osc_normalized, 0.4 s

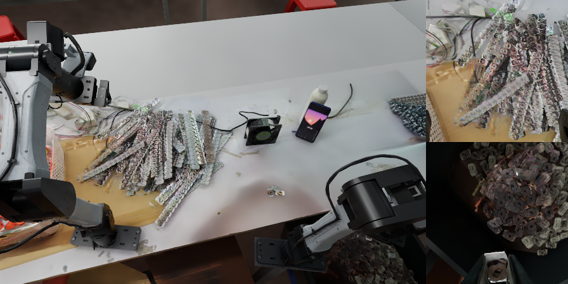R 85 -541 16, 13 -3 -99, -37 -93 -2, 17. L 280 321 323, 49 0 -87, 0 -100 0, 98. Camera -192 -39 842, 57 3 -82, 8 -100 3

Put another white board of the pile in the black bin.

[-0.092, -0.313, -0.172, -0.022, -0.029, -0.301, 0.79, 0.000, 0.000, 0.000, 0.000, 0.000, 0.000, -1.00]
